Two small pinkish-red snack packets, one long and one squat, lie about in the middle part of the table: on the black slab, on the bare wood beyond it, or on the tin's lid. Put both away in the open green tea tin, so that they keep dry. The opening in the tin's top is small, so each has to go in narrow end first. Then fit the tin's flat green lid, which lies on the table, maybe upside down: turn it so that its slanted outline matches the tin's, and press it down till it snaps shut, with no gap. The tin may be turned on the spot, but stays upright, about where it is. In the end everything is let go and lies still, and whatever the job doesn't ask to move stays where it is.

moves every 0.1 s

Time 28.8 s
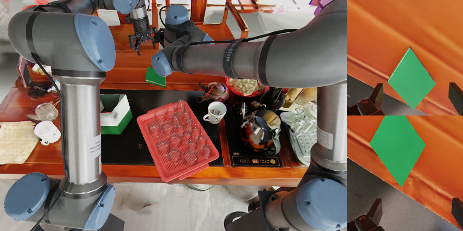C555 R490662426489598517585500553087 L463660456510598484584500555083

R477518510498497499500 L502531503
R483513507 L502523502500499500500
R492506503 L501510500
R496502501 L501505500
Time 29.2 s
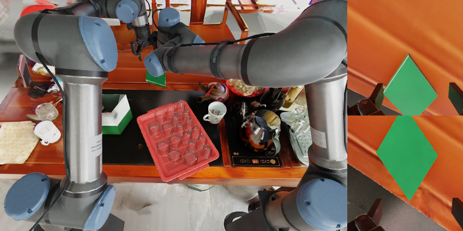C555 R484666428489598516584500555087 L463667457510598484583500556083

L501501499
hold
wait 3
R500504500500499500460 L499503500500500500464
R499507500500499500460 L499506500500500500464
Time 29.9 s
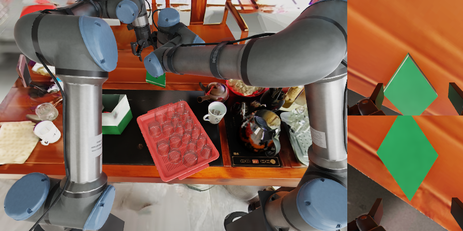C555 R484667428489598516583500555077 L463668457510598484583500556075

R498515499500498500462 L497514500500500500465
R498521498500499500480 L496520500499499500481
R497527497 L495525499
R497529498500499499500 L495526499
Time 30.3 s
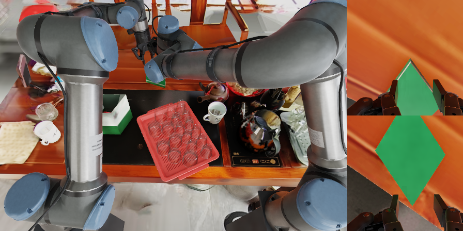C555 R483674428489598516583500556048 L462674456511598484583501556048

R497528499 L497526498
R498526500 L498526498
R498522501 L500522497
R498519502 L501518496
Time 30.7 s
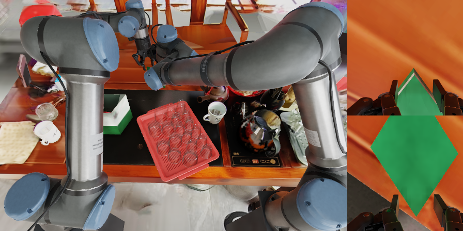C555 R482682428490598516582499557048 L462683456511598484583501556048

R498513504 L502512495
R497508505 L503508494
R497503506 L503504495
R497501505 L504501495
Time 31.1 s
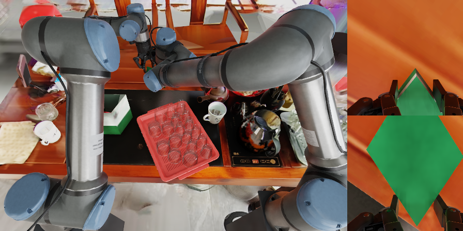C555 R482685429490598516582499557048 L462685454511598483583501556048

R498500504 L503499497
R497500503 L503499496
R498500503 L504499496
R498499502 L504499496
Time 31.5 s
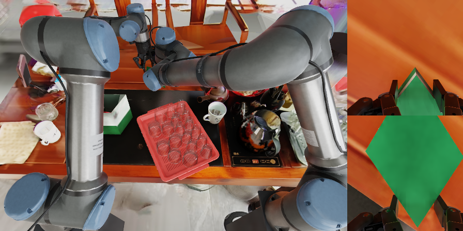C555 R481685430490598515582499557048 L462685454510598484582501557048

R498499502 L504500496
R498499502 L504500496
R498499502 L504500496
R498499502 L504500496
R498499502 L504500497
R498499502 L504500497
R498499502 L504500497
R498499502 L504500496
R498499502 L504500496
R498499502 L504500496
R498499502 L504500497
R498498502 L504499496
R498497502 L504497496
R497491501 L503491495
R497484500501499501500 L502485493500499499500
R494473495501497501500 L499475488500498499500
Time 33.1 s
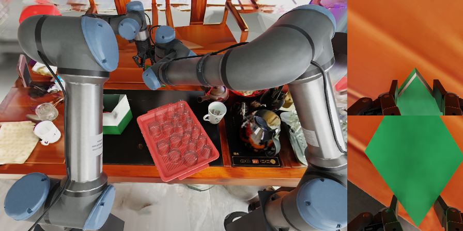C555 R481683429491598515582499557049 L462682453511598485582500557048

R492465491501495501500 L495469483500496499500
R488458484501494501500 L490463475499494500500
R486456481501492501500 L487460471499493500500
R483455477501491502500 L483459466499492499500
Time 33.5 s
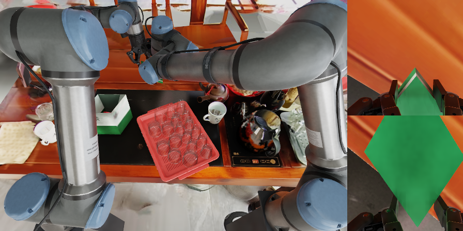C555 R478670423490598514577499564049 L457668446511598486577500563048

R483456475500490502500 L482461464499491499500
R482458473501490501500 L481463461499490499500
R482459472501490501500 L481464460499490500500
R480462470501489501500 L479466458499490499500
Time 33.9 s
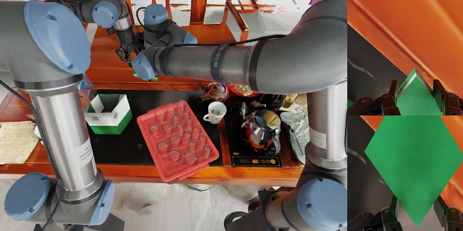C555 R473656413488598513569499573049 L449655433513598487569500572048

R480464469500489501500 L479468456499489499500
R478467467501488501500 L477471454499488499500
R477469467501488501500 L476473454499488500500
R476473465501487502500 L475477451499487499500
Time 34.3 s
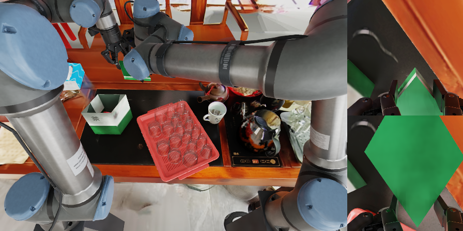C555 R466646401486598511557499582049 L440645417515598489558501582048

R476477464500486501500 L476480450499487499500
R475480463500486502500 L475483449500486499500
R475483462500486501500 L475486448500487499500
R474486461500486502500 L474489447500486499500
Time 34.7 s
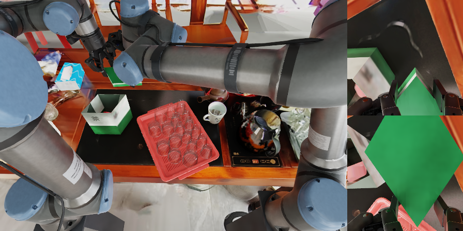C555 R459640389484598508544500590049 L431639402516598491545500590048

R474489461501486501500 L474492447500486499500
R473492461501486501500 L474494447500486500500
R473494461500486501500 L474496447500487499500
R476495466500487501500 L478498453499488499500
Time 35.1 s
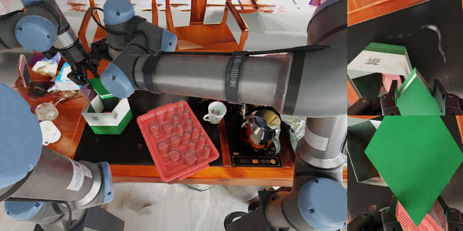C555 R450638375483598506528499596049 L420637383518598495529500596048

R478496470500489501500 L481499459499489499500
R484496480500492501500 L488499472500493500500
R487496485500494501500 L491500479500495500500
R493497493500497501500 L497500491
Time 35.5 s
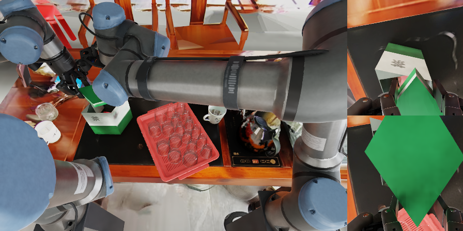C555 R445637367482598503517500599049 L414636371518598497518500598048

R495498496 L500501495
R497498499 L502500499
R497499499 L502500499
R497498499 L502500499
R497498499 L502500499
R497498499 L502500499
R497498499 L502500499
R497498499 L502500499
R497498499 L502500499
R497499499 L502500499
R497499499 L502500499
R497498499 L502500499
R497501499 L502503499
R496503499 L502505499
R496508498 L501510498
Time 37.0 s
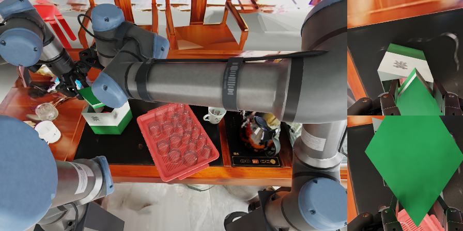C555 R444638366483598503517500599049 L414637371518598496517500599048

R495512498 L500513498
R496513498 L501514498
R496512499 L501513499
R497510499 L502511499
